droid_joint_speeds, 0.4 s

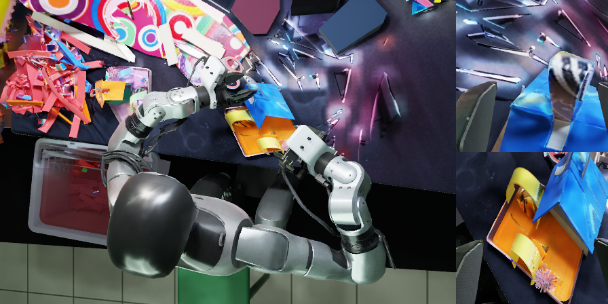R joints -3 -65 -37 -42 56 65 58, 198 -145 198, 31 72 -62, 85 -50 -17, 65. L joints -53 40 -32 -8 -88 48 14, 318 -23 131, 45 -74 -50, -63 -66 42, 57. Camera 181 -173 934, -4 21 -98, 16 -96 -21

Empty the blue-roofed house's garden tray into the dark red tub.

[0.00, 0.00, 0.00, 0.00, 0.00, 0.00, 0.00, 0.20, -0.02, 0.01, 0.00, 0.01, -0.02, 0.01, 0.00, 0.00]
